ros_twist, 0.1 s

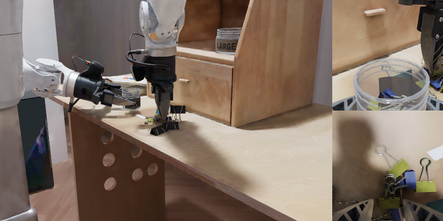R 402 -48 14, 2 3 -100, 40 92 4, 27. L 381 73 35, 69 -68 -26, -70 -71 0, 50. Camera -197 -792 323, 61 74 -29, 77 -64 -1

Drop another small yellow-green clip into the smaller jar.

right_twist: {linear: {x: 0.000, y: 0.000, z: 0.000}, angular: {x: 0.00, y: 0.00, z: 0.00}}
right_gripper: {position: 0.013}
left_twist: {linear: {x: 0.000, y: 0.000, z: 0.000}, angular: {x: 0.00, y: 0.00, z: 0.00}}
left_gripper: {position: 0.009}
